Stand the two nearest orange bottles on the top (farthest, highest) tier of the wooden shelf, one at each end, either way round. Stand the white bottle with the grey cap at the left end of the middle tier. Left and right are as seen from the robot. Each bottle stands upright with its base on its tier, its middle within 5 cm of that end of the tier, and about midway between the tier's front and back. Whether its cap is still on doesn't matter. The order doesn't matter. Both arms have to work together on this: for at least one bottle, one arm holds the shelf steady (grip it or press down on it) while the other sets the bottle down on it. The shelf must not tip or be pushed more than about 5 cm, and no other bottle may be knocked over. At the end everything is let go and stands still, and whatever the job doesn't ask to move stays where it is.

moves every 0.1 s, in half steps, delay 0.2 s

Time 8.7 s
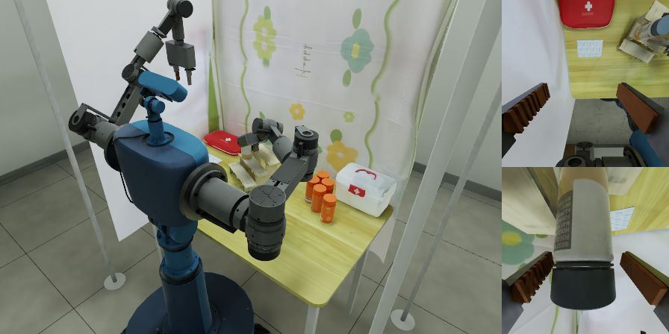C533 R493689589461557572412500452067 L429630610499600501574501433068

R553452436479508497500
R569470427473512497500
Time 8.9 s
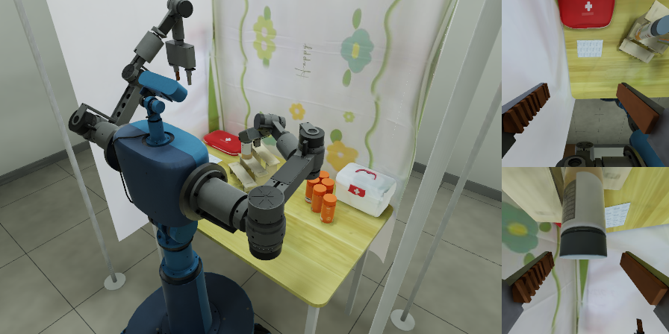C533 R496682585461558571412499453067 L429630610499600501574501433068

R580484421468518496500
R591498416464522494500
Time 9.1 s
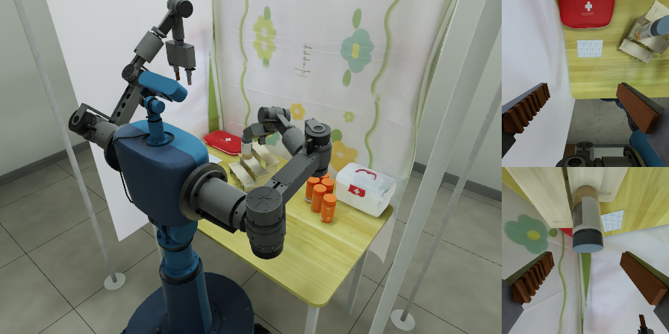C533 R502678578464565567410496456067 L429630610499600501574501433068

R596508415462524493500
R603518411459528493500
